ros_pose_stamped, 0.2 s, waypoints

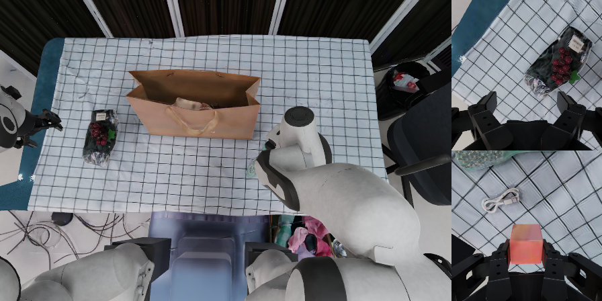R 344 -303 100, -19 -18 -96, 75 -66 -3, 36. L 389 482 220, 0 0 -100, 64 -77 0, 78. Camera 153 -82 1026, 26 1 -97, 4 -100 0
right_pose: {position: {x: 0.3438, y: -0.3032, z: 0.1002}, orientation: {x: 0.901, y: 0.413, z: -0.127, w: 0.041}}
right_gripper: {position: 0.0357}
left_pose: {position: {x: 0.3890, y: 0.4821, z: 0.2197}, orientation: {x: -0.940, y: -0.342, z: -0.002, w: 0.000}}
left_gripper: {position: 0.0784}

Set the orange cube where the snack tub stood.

right_pose: {position: {x: 0.3362, y: -0.1294, z: 0.1151}, orientation: {x: 0.735, y: 0.673, z: -0.067, w: 0.049}}
right_gripper: {position: 0.0000}
left_pose: {position: {x: 0.3890, y: 0.4822, z: 0.2198}, orientation: {x: -0.940, y: -0.342, z: -0.002, w: 0.000}}
left_gripper: {position: 0.0781}
